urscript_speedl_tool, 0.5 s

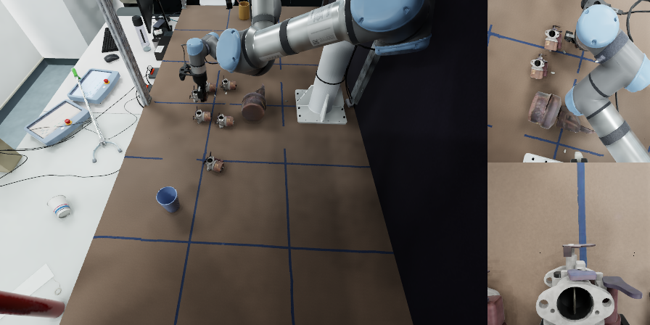R -239 962 1108, 0 100 0, 6 0 100, 66. L -65 486 1110, 11 99 -1, -19 3 98, 7. Camera 1017, -1 83 56, 100 1 0

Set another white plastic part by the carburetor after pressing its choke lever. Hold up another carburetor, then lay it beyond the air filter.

speedl(in_tool([0.001, 0.002, 0.003, 0.00, 0.00, 0.00]), a=5) # right
rq_move(181) # right
speedl(in_tool([0.000, 0.000, 0.000, 0.00, 0.00, 0.00]), a=5) # left
rq_move(255) # left
